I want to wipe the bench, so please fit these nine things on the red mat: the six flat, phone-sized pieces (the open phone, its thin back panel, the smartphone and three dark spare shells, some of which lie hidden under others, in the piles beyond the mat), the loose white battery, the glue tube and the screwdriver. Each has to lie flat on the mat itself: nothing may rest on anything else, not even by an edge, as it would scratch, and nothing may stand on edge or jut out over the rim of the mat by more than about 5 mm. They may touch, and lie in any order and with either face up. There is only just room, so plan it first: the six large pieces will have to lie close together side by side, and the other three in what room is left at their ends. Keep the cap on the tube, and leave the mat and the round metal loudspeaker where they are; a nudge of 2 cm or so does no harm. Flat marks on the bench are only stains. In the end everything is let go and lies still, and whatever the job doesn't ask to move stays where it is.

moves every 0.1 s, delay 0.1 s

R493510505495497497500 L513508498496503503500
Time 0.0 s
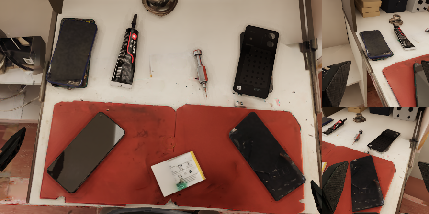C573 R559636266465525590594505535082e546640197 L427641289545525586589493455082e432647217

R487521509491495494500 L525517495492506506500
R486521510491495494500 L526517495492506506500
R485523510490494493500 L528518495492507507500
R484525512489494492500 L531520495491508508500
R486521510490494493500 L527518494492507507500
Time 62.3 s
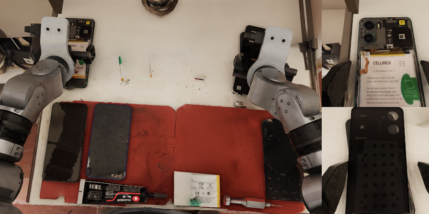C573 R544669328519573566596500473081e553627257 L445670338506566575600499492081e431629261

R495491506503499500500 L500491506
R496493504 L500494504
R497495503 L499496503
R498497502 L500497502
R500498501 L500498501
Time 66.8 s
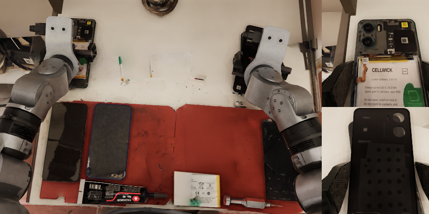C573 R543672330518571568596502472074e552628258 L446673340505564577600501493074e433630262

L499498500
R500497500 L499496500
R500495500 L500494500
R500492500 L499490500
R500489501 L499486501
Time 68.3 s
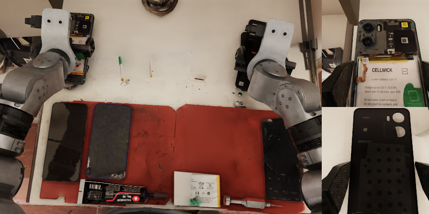C573 R544666330519571568596501472074e553626258 L446666340505565576600501492074e431627262

L499498501
hold
hold
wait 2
R496501490500497500500 L512500490
R492501479500494500500 L523500481
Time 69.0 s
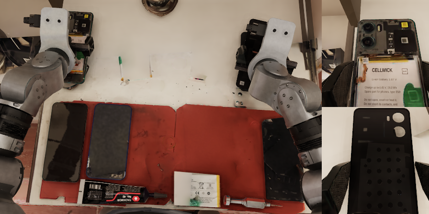C573 R544665329518571568596501473074e554626257 L446665340504564577600502493074e431628262

R490501473500492500500 L533500475
R487500472500491501500 L535499474
R486500472500491501500 L537499473
R487501472500492501500 L535499473
R487501472500493501500e507511479 L535500472
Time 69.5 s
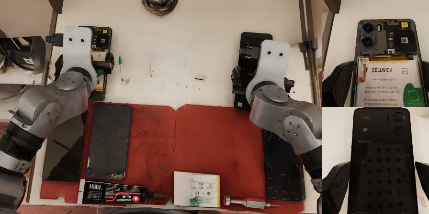C573 R540666318511571569599501484074e559628249 L457665330504564577600502493074e431633258

R488501471501494501500e506511478 L535500472
R489499473501494500500 L534501472
R491498473502495499500 L534502472
R490500472501496500500 L535504471
R490502471500497501500 L536504471
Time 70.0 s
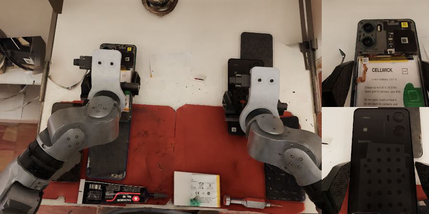C573 R534666306504571570600501493074e562631241 L471664319504563578600501494074e436640255

R492502474 L535504471
R493503474e500510480 L535505470
R495504475e499510480 L534505471
R497504476 L527506470
R499503479 L520507470
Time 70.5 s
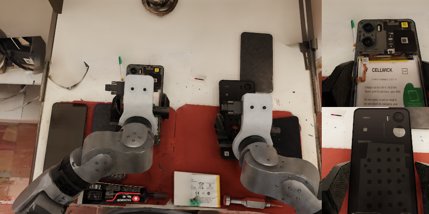C573 R530667294501571570600503496074e563634233 L485664306505563577600500494074e445646251

R498504481 L516506472
R499503486 L513504478
R500504487 L510504481e510510483
R500505487 L507505482e509510481
R501506488 L506504483
